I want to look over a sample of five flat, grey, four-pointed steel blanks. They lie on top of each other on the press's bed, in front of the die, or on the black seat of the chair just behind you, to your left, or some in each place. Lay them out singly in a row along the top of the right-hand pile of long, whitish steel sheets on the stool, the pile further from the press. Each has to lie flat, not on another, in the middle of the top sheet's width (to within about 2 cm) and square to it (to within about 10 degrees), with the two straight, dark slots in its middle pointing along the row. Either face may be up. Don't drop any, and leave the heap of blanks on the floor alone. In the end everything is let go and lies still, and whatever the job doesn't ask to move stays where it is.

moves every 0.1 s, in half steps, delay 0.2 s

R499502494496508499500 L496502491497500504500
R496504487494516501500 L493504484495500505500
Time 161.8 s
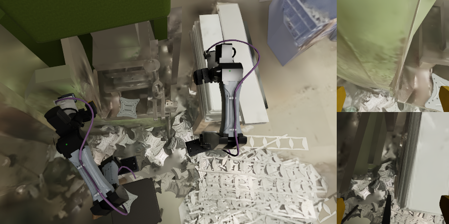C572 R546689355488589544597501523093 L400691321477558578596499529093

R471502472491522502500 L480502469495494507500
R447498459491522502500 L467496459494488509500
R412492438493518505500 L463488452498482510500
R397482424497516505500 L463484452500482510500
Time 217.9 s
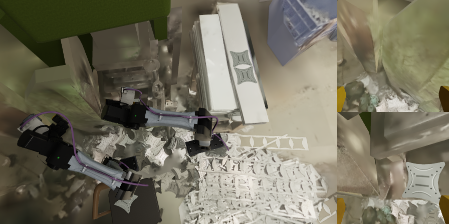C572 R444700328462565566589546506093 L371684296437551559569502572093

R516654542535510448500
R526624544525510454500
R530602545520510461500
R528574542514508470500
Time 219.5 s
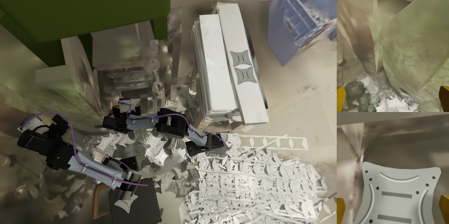C572 R443743340495556583600505503093 L371684296437551559569502572093

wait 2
R500512498498500498500
R502526498497500493500
R502530498498500491500
R502530498498500491500
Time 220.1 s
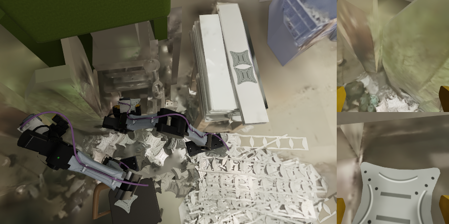C572 R443744340496555583600504503093 L371684296437551559569502572093

R502522498499500494500
R502518498
R500516498
R500514498
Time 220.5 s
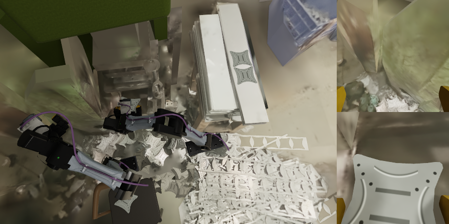C572 R444748340498555583600499503093 L371684296437551559569502572093

R500514498
R499514496
R499514496
R499514496
R500514498
R499514496
R499514496
R499514496494498499500
R501514496494500499500
R501514496494500499500
R499512496
R499512496
R499512496
R499512496
R499514496494500499480
R499516496494500499480
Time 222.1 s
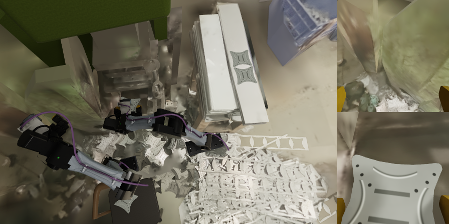C572 R444748340499554584600498503093 L371684296437551559569502572093

R499516496494498499487
R499516494493498496488
R497498495494498501488
R495480495495498507490
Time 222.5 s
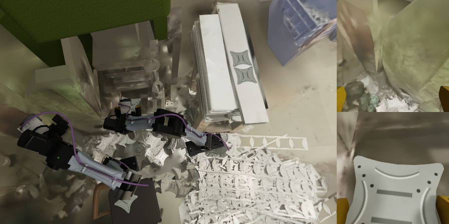C572 R444748340499554584600499502085 L371684296437551559569502572093

R493456496496498511490
R491434496496498518490
R491434496496498518490
R491436496496498518490
R495438497499498514494
R496438499502498513500
R496438499502498513500
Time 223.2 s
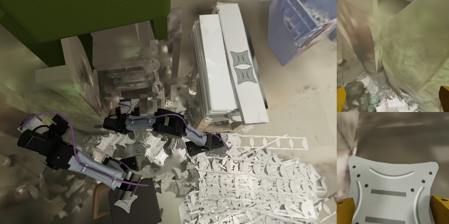C572 R444748340498556583600501502073 L371684296437551559569502572093

R500500500500500500500
R500500500500500500500
hold
hold
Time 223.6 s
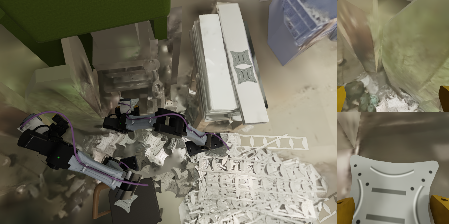C572 R443747339496558582600503503073 L371684296437551559569502572093

R502498502
R502498502
R501488504504500501500
R501478504505502503500
R499468504505502507510
R497460504504500509510
R491460504495498503517
